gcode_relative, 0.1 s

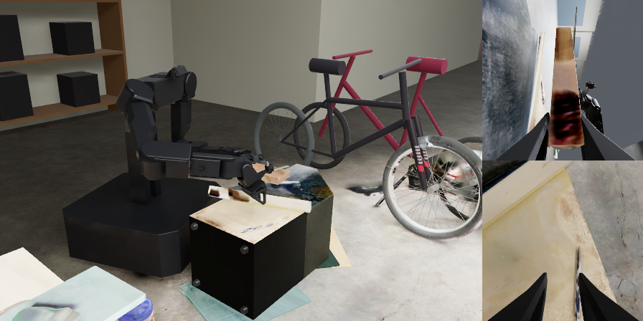R 548 -246 101, 32 36 -88, 76 -65 1, 34. L 414 74 104, 75 -67 0, 1 0 100, 31. Camera 982 -1671 802, -32 88 -34, 94 34 0

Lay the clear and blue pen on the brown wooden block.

T1 G91 G1 X0.5 Y-5.2 Z-3.3 A0.0 B0.1 C-0.2 S34.5
T2 G91 G1 X0.0 Y0.0 Z0.0 A0.0 B0.0 C0.0 S0.0
